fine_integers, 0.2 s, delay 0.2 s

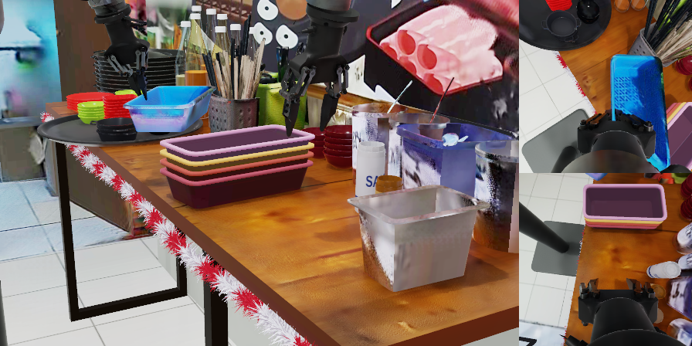R 497 -248 180, -4 26 -97, 99 14 0, 66. L 388 226 169, 31 10 -95, 81 -55 21, 9. Camera -29 -1101 392, 44 85 -27, 89 -46 0
49698,-24846,18042,-19251,-22095,-2561,6636,38842,22643,16898,26616,14624,5006,893

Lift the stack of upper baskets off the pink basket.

49686,-24931,18054,-19261,-22111,-2535,6586,40228,27812,9339,25095,17824,5141,0
